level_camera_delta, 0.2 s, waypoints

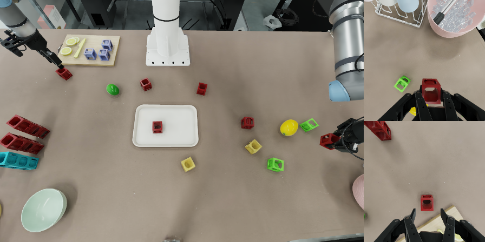R -609 616 582, 0 100 0, -84 0 55, 72. L 643 575 181, 0 100 0, -48 0 -87, 45. Camera 700, 4 91 41, 100 -5 0

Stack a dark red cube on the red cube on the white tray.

R500500499500500500499 L420510476501515498460
